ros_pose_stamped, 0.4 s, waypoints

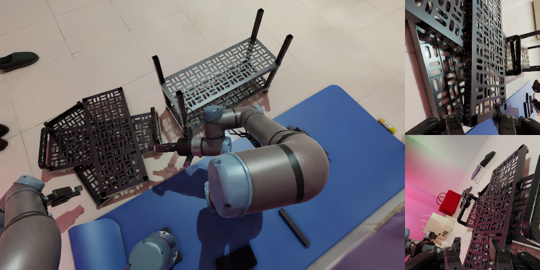R 354 48 184, 55 79 -26, 23 -44 -87, 45. L 369 403 123, 3 -81 -59, -9 -59 80, 48. Camera -2 24 1003, 34 -20 -92, -51 -86 0
right_pose: {position: {x: 0.3542, y: 0.0477, z: 0.1838}, orientation: {x: -0.791, y: 0.062, z: -0.309, w: 0.524}}
right_gripper: {position: 0.0454}
left_pose: {position: {x: 0.3694, y: 0.4028, z: 0.1234}, orientation: {x: 0.891, y: -0.035, z: 0.036, w: 0.450}}
left_gripper: {position: 0.0479}

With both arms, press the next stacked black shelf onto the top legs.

right_pose: {position: {x: 0.3125, y: 0.0702, z: 0.1113}, orientation: {x: -0.841, y: 0.149, z: -0.179, w: 0.488}}
right_gripper: {position: 0.0456}
left_pose: {position: {x: 0.3694, y: 0.4028, z: 0.1234}, orientation: {x: 0.891, y: -0.035, z: 0.036, w: 0.451}}
left_gripper: {position: 0.0486}
